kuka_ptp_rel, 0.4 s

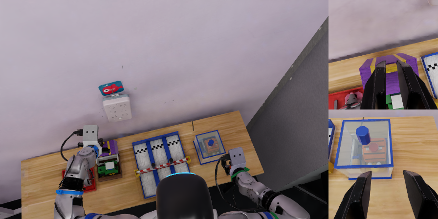R joints -2 -78 42 -19 73 -1 -21, 264 -215 118, 76 15 -64, 20 -98 0, 39. L joints -30 66 -15 2 -82 53 15, 337 274 183, 66 -2 -75, -3 -100 0, 13. Camera -32 31 1159, 44 -1 -90, -5 -100 -1

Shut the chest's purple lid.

R: PTP_REL {A1 0.07, A2 0.18, A3 -0.05, A4 -0.05, A5 0.10, A6 -0.11, A7 -0.25}
R: GRIP(38.9)
L: PTP_REL {A1 -1.48, A2 -2.67, A3 -2.67, A4 3.52, A5 3.87, A6 -2.27, A7 -2.17}
L: GRIP(11.5)
